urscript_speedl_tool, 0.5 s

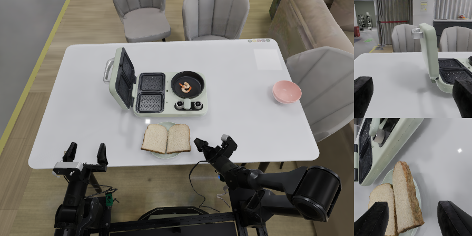R 86 797 340, -43 52 74, 57 79 -22, 48. L -321 687 291, 3 1 100, 100 3 -3, 83. Camera 884, -1 86 51, 100 2 0

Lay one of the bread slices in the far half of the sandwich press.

speedl(in_tool([-0.047, -0.014, 0.001, 0.09, -0.03, 0.15]), a=5) # right
rq_move(106) # right
speedl(in_tool([0.000, 0.000, 0.000, 0.00, 0.00, 0.00]), a=5) # left
rq_move(0) # left
